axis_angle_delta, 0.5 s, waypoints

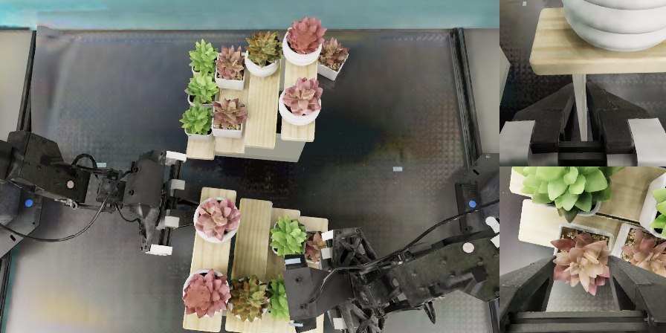R -141 -110 120, -3 27 -96, 99 14 1, 42. L -30 64 122, -8 -92 -39, -100 9 0, 7. Camera -166 21 811, 29 -2 -96, 1 -100 2

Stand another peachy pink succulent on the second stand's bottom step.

right position: 0.6 0.7 -1.2; rotation: 0.63 0.28 -0.73 0.8; gripper: 0.0
left rotation: 0.84 0.17 0.51 0.1; gripper: 0.0
